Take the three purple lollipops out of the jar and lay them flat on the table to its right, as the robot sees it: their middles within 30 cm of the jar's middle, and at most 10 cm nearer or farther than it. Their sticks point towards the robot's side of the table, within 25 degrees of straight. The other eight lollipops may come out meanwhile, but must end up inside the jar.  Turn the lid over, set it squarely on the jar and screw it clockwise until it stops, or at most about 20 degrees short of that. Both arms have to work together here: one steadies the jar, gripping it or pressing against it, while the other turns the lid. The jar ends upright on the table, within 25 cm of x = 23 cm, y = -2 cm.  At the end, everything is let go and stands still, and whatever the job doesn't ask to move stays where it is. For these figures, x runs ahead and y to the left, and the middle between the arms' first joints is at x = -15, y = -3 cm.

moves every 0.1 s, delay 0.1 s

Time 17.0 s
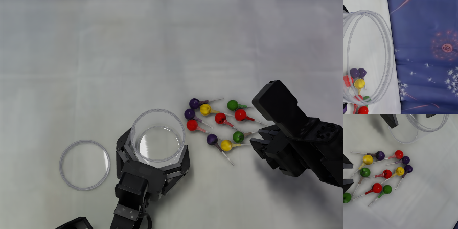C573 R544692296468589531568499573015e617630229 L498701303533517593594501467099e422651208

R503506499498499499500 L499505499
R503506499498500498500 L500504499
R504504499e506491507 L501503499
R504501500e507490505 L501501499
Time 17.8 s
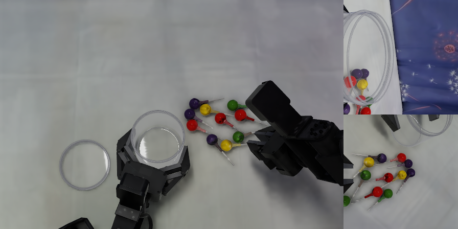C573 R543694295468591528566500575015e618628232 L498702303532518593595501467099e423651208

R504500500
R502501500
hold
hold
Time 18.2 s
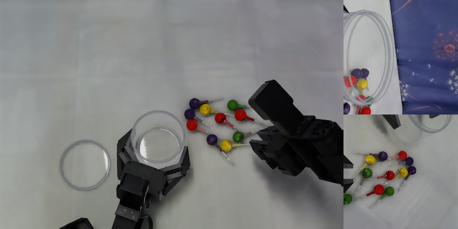C573 R544694296469591528567500574015e618628232 L498702303532518593595501467099e423651208

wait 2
R502502504499497499500
R504503508499494497500
R507504516499489494500
R508506520497485492500
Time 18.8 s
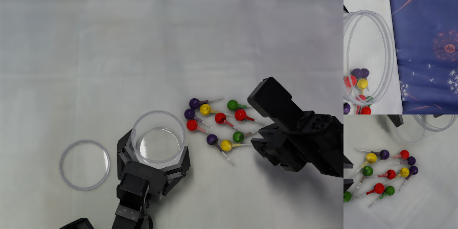C573 R545695297469592525562500579015e618626236 L498702303532518593595501467099e423651208

R510506523497484491500
R510506524497485491500
R510506523498485491500
R508505521498484491500
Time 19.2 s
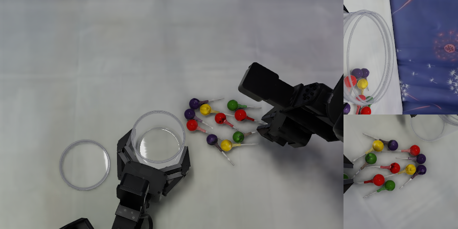C573 R549699306478597513540497592015e616618251 L498702303532518593595501467099e423651208

R506505519497484491500
R505504518497486492500
R503501513499491495500
R503501510499492496500
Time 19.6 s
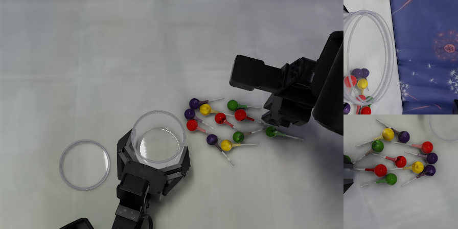C573 R552701312486599505522498598015e612613261 L498702303532518593595501467099e423651208

R503502509499492496500
R503502509499493496500
R502501507499494497500
R501501507499495497500
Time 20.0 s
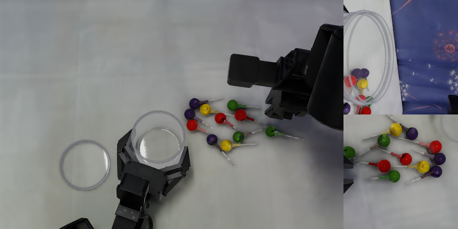C573 R553702315490600502513499599015e610611265 L498702303532518593595501467099e423651208

R500501507499495497500
R500501507500495497500
R501500507500495498500
R500500504499497499500
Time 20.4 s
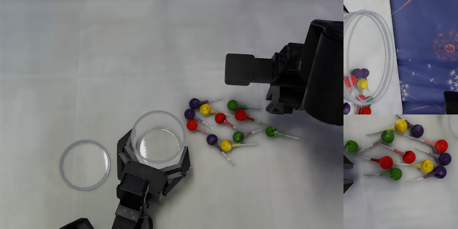C573 R554703317494600501506500600015e608609267 L498702303532518593594501467099e423651208

R500499502
R498499501
R498499501
R498499501
R499499501
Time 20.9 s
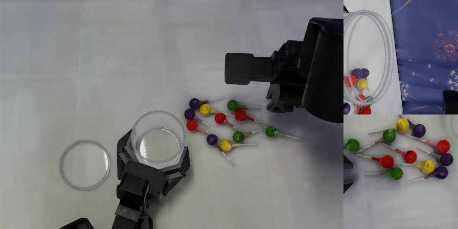C573 R554703318495600500505501600015e608609267 L498702303532518593594501467099e423651208

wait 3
R497500500501500507500
R495501501502500515500
R499502500501501518500
R500502499500501518500
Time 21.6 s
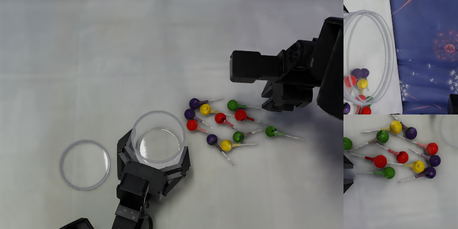C573 R551703318481598501503500600015e611609264 L498702303532518593594501467099e423651208

R500502500501501517500
R500503500501501517500
R499503499501501517500
R500503500501502517500
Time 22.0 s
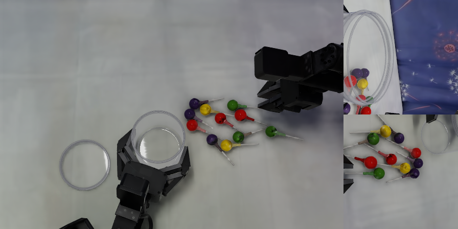C573 R549703318455589502503500600015e617611257 L498702303532518593594501467099e423651208

R500503499501501517500
R501504500501501517500
R500506499500501515500
R498507499500501512500
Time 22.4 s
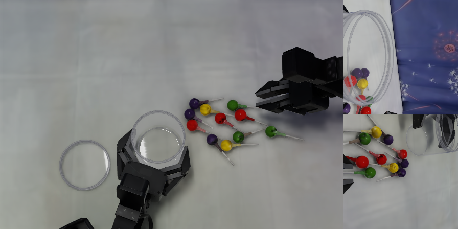C573 R548703318432574503503499600015e617615253 L498702303532518593594501467099e423651208

R497506499500501510500
R498506500499501505500
R498507500
R497505500
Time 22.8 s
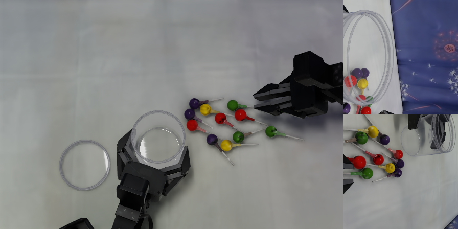C573 R547705318426568503504500600015e615619253 L498702303532518593594501467099e423651208

R498505499
R498506500
R497506500
R497506500
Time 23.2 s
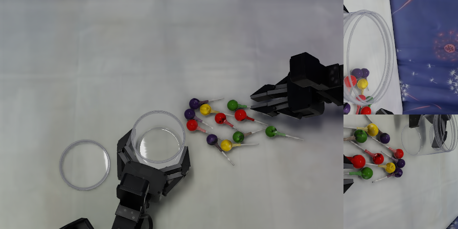C573 R546707318426568503504500600015e613620253 L498702303532518593594501467099e423651208

R497506500
R497507500
R498506499
R499506499
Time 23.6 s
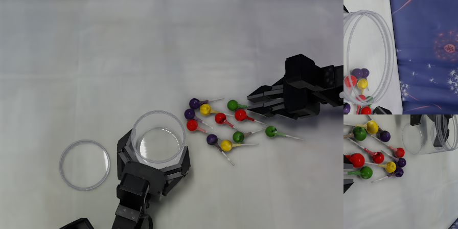C573 R544710319426567503504500600015e612622254 L498702303532518593594501467099e423651208

R500506499
R500506499
R501507499
R500507499
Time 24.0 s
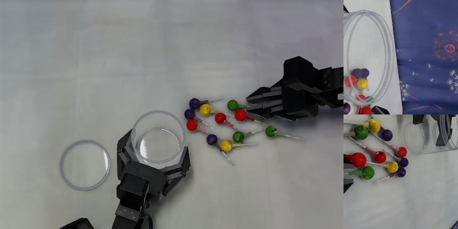C573 R544711319426567503504499600015e610623254 L498702303532518593594501467099e423651208

R500500500
R500500500500500500500
R501500500
hold
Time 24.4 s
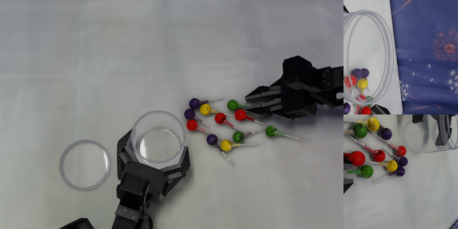C573 R544711319426567503504499600015e610623254 L498702303532518593594501467099e423651208

hold
hold
R500500500500500500484
R500500500500500500484
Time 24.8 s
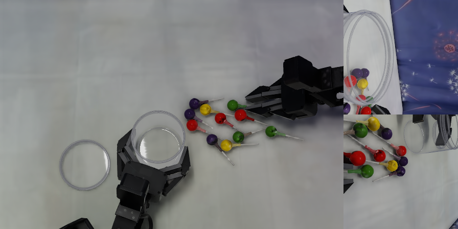C573 R544711319426567503504499600011e610623254 L498702303532518593594501467099e423651208

R500500500500500500493
hold
hold
hold
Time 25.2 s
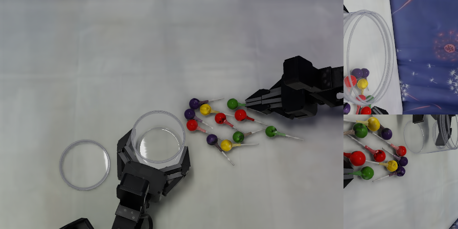C573 R544711319426567503504499600002e611623254 L498702303532518593594501467099e423651208

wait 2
R500494499
R501488498
R502474498500501494498
R503462499499501490498
R499462501500499491498
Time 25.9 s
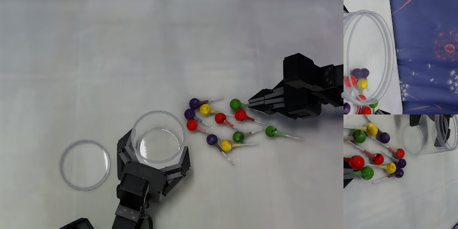C573 R545706318430572503505501600002e615619253 L498702303532518593594501467099e423651208

R498471502501499492498
R499485501501500496498
R500494501
hold
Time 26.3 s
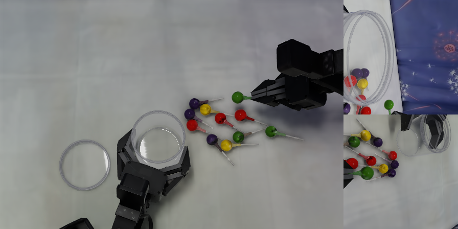C573 R544696318437577503504500600002e620612253 L498702303532518593594501467099e423651208

hold
hold
hold
hold
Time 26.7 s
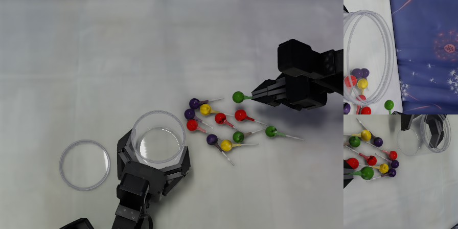C573 R545696318437577503504500600002e620611253 L498702303532518593594501467099e423651208

hold
R492493496500499498498
R484486492
R470473487502499497498
R464466482502499495498
R457460479502498495498
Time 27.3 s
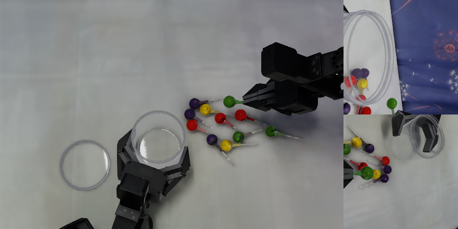C573 R537690313441581503505500600002e620609253 L498702303532518593594501467099e423651208

R458461480502498495498
R459471482502498497498
R463482484503498498498
R467489484502498497498
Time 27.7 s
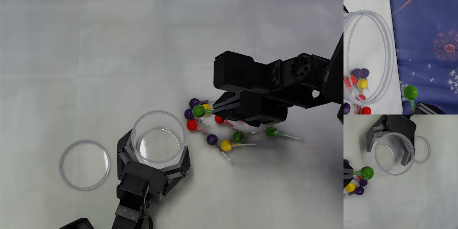C573 R521678304448585505504497600002e616609259 L498702303532518593594501467099e423651208

R466493484501498497498
R465497484501499497498
R464499482501499497498e470522514
R475499488e480517507
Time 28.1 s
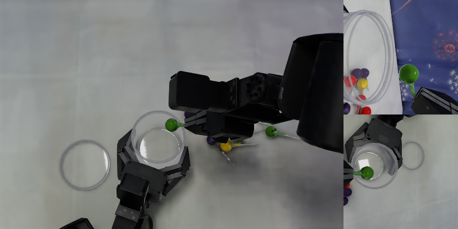C573 R510677298452588506503495600002e608613264 L498702303532518593594501467099e423651208

R477502489499499498498
R477506490499500495498
R480508491497499494498
R492510497496499492498
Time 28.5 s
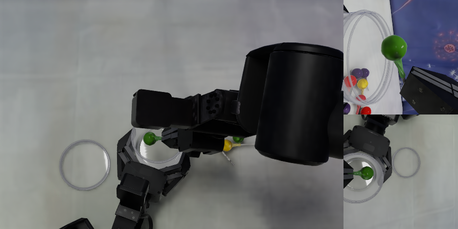C573 R501679293458591504502497600002e596619269 L498702303532518593594501467099e423651208

R498511501496500492498
R497511501496500492498
R497517502494500489498e473488520
R496521502493500488498e466485522
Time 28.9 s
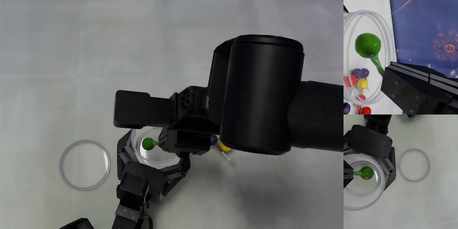C573 R500685292471596496501505600002e585618275 L498702303532518593594501467099e423651208

R497526507493500485498
R497530504492500484498
R496528504495499489498
R498525504498500494498
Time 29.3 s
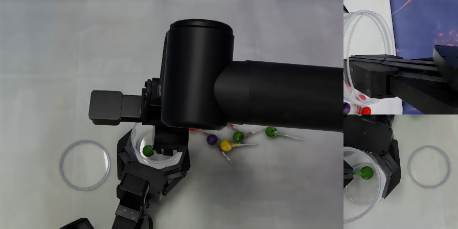C573 R499695293489599488503513599002e572615280 L498702303532518593594501467099e423651208

R499515502499500497514
R498507500499500499508e494493504
R498491501501500501505e500487506
R499477504
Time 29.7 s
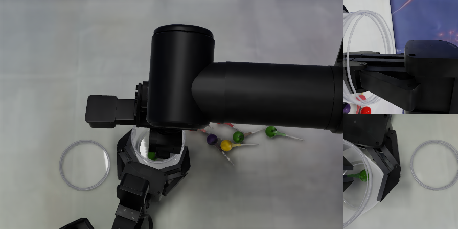C573 R499700293492599486503515599010e568614281 L498702303532518593594501467099e423651208

R498467504504500506500
R497462503507500512500
R502465502507500515500
R503469501507499516500e546488492
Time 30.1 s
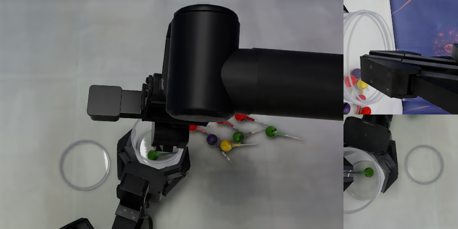C573 R499687294482598493502508600010e577610282 L498702303532518593594501467099e423651208

R517481504505499511505e546480492
R531490509503498506505
R531496508502498504500
R530500507501497503500
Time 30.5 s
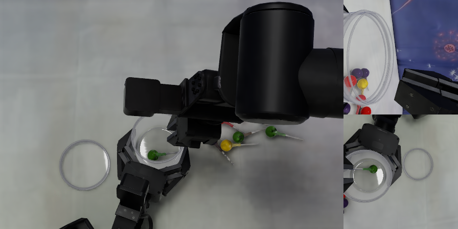C573 R508680297467594497499502600014e596603277 L498702303532518593594501467099e423651208

R532503506500496503500
R536505508500496503500
R523503505
R521508504500497502500
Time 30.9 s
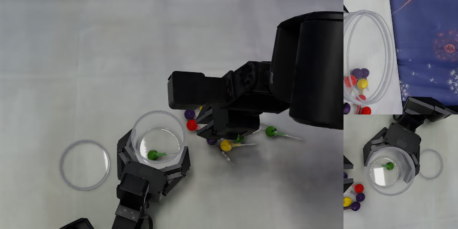C573 R519681299463593495494503600014e608599272 L498702303532518593594501467099e423651208

R524513506500494505500
R534519507499494505500
R523514504499497502500
R522514504499497502500
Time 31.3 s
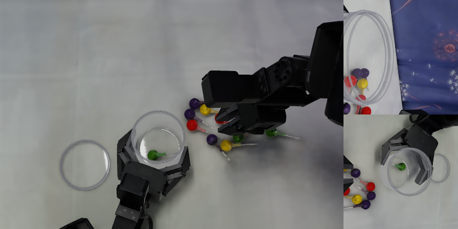C573 R528686301458591492486502599014e615598266 L498702303532518593594501467099e423651208

R525515505500493505500
R535521507499494505500e512510482
R523515503499497503500e506509489
R521514504499497503500
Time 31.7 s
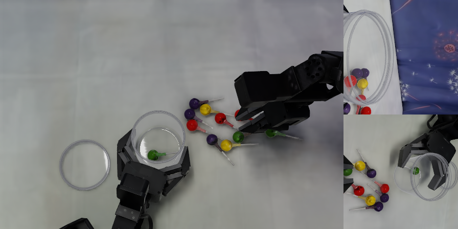C573 R539693304453588488478502597014e619600261 L498702303532518593594501467099e423651208

R521513505500495504500
R525516505499496503500
R520513503499496503500
R516511503500497502500
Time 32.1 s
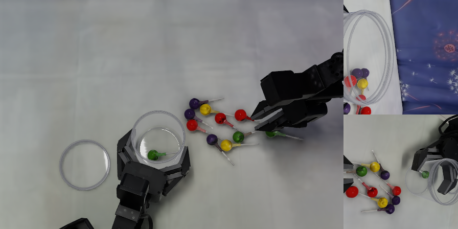C573 R546696306449585484471501596014e619602259 L498702303532518593594501467099e423651208

R511509502500498501500
R508507501499498501500
R507505501499498501500
R506505501500498501500
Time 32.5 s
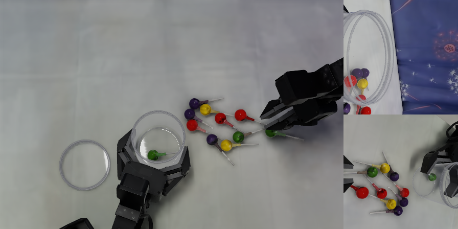C573 R551699307448583482468501595014e619604259 L498702303532518593594501467099e423651208

R505504501
R505504500500498501500
R505504500
R504504500499499501500
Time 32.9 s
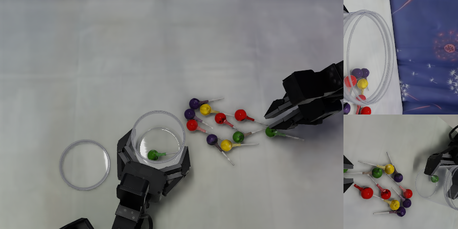C573 R553700307447583482467500594014e618604259 L498702303532518593594501467099e423651208

R501503500
hold
hold
hold
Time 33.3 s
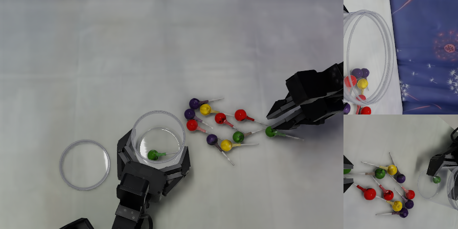C573 R553702307446582480466500594014e617606260 L498702303532518593594501467099e423651208

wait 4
R496501499499499503500
R492502497498499506500
R486506495497500511500
R481508494495500515500
R483516493495500511500
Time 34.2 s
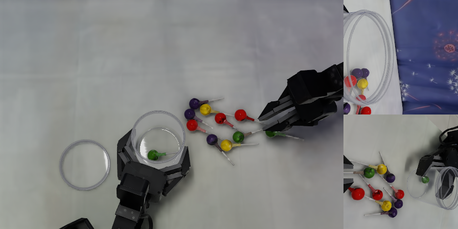C573 R547702306434571476465499594014e613611261 L498702303532518593594501467099e423651208

R485522494497500506500
R490520495
R495517497
R499511500
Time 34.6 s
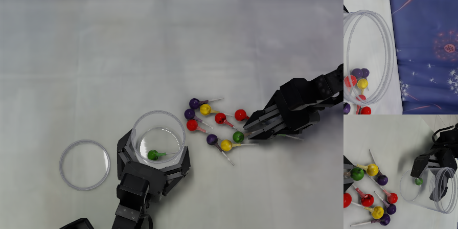C573 R543709304430567474464500593014e607618262 L498702303532518593594501467099e423651208

R499506500
R500502501501500499485
R500501500501500500485
R501500500500500500493
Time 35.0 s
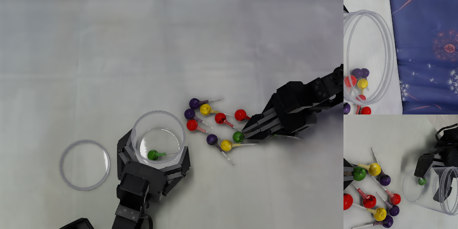C573 R542711304431567474464500593005e605620262 L498702303532518593594501467099e423651208

hold
hold
hold
R501495501
R501490501
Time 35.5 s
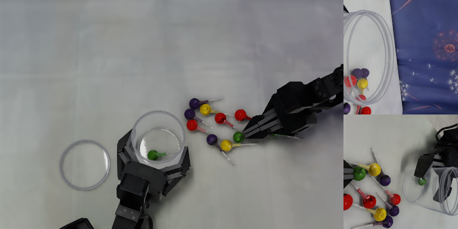C573 R542711304431567474465500594003e606619262 L498702303532518593594501467099e423651208

R500475501502501495498
R500462500503502491498
R499461501504502492498
R498471501503501493498e518480490
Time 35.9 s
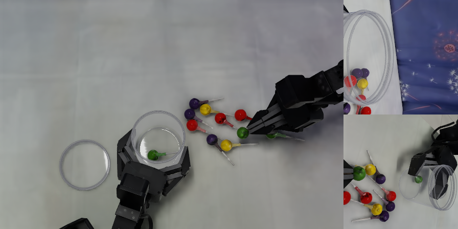C573 R543701304436574478468501595003e614610260 L498702303532518593594501467099e423651208

R499486499501500496498e509493493
R497493500
R500501498
hold
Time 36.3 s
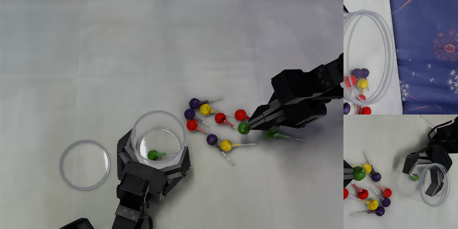C573 R543696304440577479468501595003e618606258 L498702303532518593594501467099e423651208

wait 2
R492492499502501498498
R483485498503502497498
R468470497505502496498
R460462496507502494498
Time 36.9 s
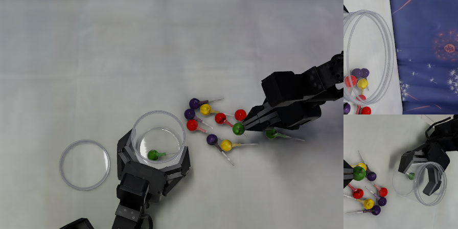C573 R538693303443580483471500596002e619604259 L498702303532518593594501467099e423651208

R454458495508502494498
R453461494507502494498
R455475493506501496498
R458488495506501497498e477511520
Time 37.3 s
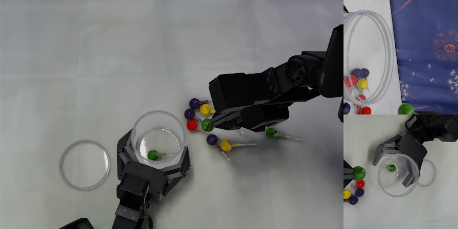C573 R522679301450586494476493597002e616600263 L498702303532518593594501467099e423651208

R462496494505501496498e473515520
R474497494
R475499494502500498498
R470502496503503496498
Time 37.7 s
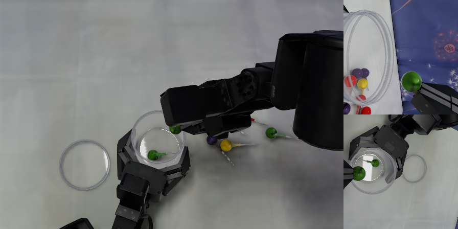C573 R509677299454589500477488597002e607603270 L498702303532518593594501467099e423651208

R461501492503501496498
R471507494501500495498
R480512497499500493498
R491520499497501491498
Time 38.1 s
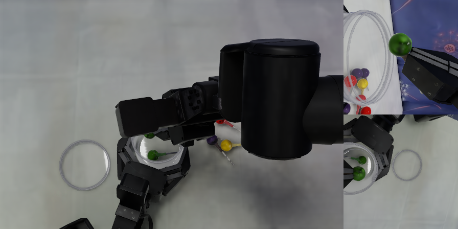C573 R498679297461592504478487597002e594608277 L498702303532518593594501467099e423651208

R495525499496500491498
R499532500495500491498
R499535501495500491498
R499531501496500492498
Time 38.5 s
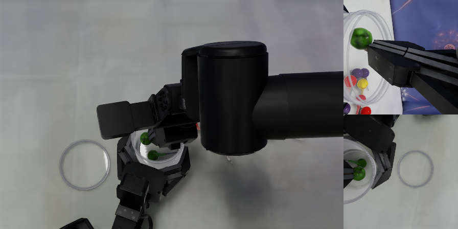C573 R496690297474596499478495597002e583610280 L498702303532518593594501467099e423651208

R499524500498500495498
R499520500
R500510499499500499514
R500500499499499499508
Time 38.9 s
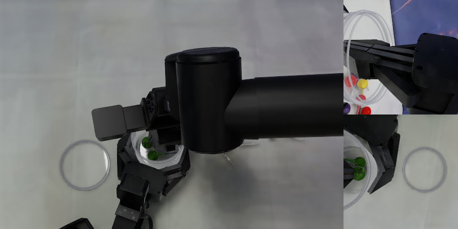C573 R496699298479598496478499597003e577612281 L498702303532518593594501467099e423651208

R498478500501499502505
R498461500502500504500e514492500
R504453504505501508500e529491495
R508454503506501511500
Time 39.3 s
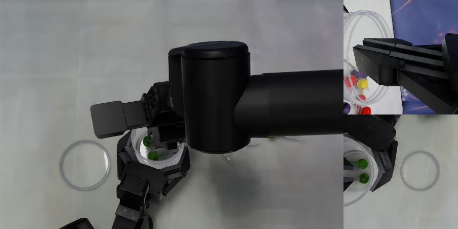C573 R496687298474597498477496597010e583610280 L498702303532518593594501467099e423651208

R523472504504503507504
R531488505501504503500
R535496505500504501500
R534501504499505500500
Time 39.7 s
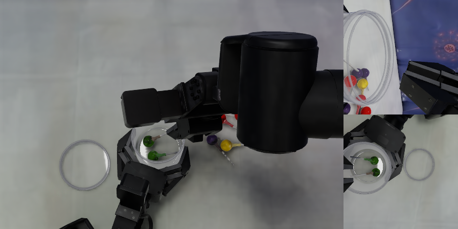C573 R507680300468595503483491598013e597607275 L498702303532518593594501467099e423651208

R535505505499506500500
R535507504499506500500
R522505502499504499500
R520509502499505499500
